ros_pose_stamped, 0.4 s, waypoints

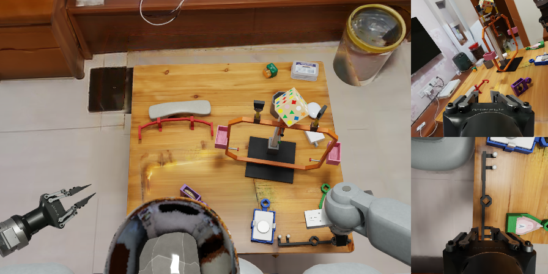R 231 -390 73, 1 -16 -99, 100 6 0, 23. L 307 261 243, 61 -73 -30, -76 -44 -47, 23. Camera -64 -32 1318, 44 0 -90, 0 -100 0
right_pose: {position: {x: 0.2313, y: -0.3901, z: 0.0732}, orientation: {x: 0.683, y: 0.726, z: -0.054, w: 0.060}}
right_gripper: {position: 0.0231}
left_pose: {position: {x: 0.3073, y: 0.2605, z: 0.2430}, orientation: {x: 0.619, y: -0.518, z: 0.581, w: 0.104}}
left_gripper: {position: 0.0234}

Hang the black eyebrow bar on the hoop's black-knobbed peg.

right_pose: {position: {x: 0.2287, y: -0.3889, z: 0.0709}, orientation: {x: 0.685, y: 0.724, z: -0.058, w: 0.063}}
right_gripper: {position: 0.0239}
left_gripper: {position: 0.0241}
